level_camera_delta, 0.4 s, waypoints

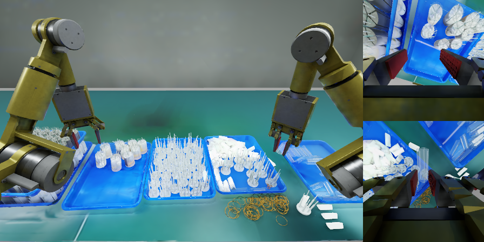R 339 390 454, 8 100 4, 70 -3 -72, 21. L -329 385 480, 0 100 1, 93 0 38, 64. Base. Camera 543, 0 52 85, 100 0 0

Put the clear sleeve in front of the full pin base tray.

R316582396496433501497 L500500500500500500502 B500500502
